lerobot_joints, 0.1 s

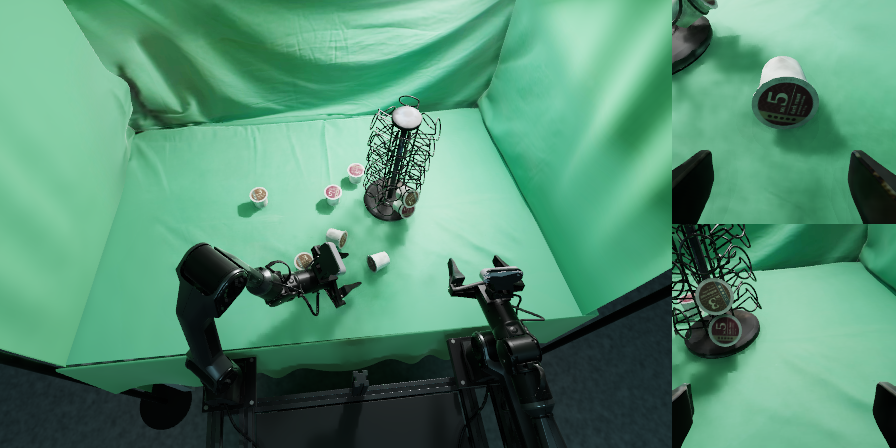R joints 4 0 1 -3 20 7, 176 -286 151, 95 6 -30, 3 -100 -9, 100. L joints -41 106 -26 29 -48 3, 226 -8 44, 34 -81 -48, -94 -33 -11, 75. Camera -163 46 991, 48 -3 -87, -8 -100 -1
{"right_j1.pos": 4.2, "right_j2.pos": 0.0, "right_j3.pos": 1.2, "right_j4.pos": -2.6, "right_j5.pos": 20.0, "right_j6.pos": 7.3, "right_grip.pos": 100, "left_j1.pos": -41.0, "left_j2.pos": 105.9, "left_j3.pos": -25.8, "left_j4.pos": 29.0, "left_j5.pos": -47.7, "left_j6.pos": 3.0, "left_grip.pos": 75}

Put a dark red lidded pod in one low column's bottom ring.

{"right_j1.pos": 4.2, "right_j2.pos": 0.0, "right_j3.pos": 1.2, "right_j4.pos": -2.6, "right_j5.pos": 20.0, "right_j6.pos": 7.3, "right_grip.pos": 100, "left_j1.pos": -41.4, "left_j2.pos": 107.4, "left_j3.pos": -27.3, "left_j4.pos": 30.0, "left_j5.pos": -49.1, "left_j6.pos": 3.3, "left_grip.pos": 74}
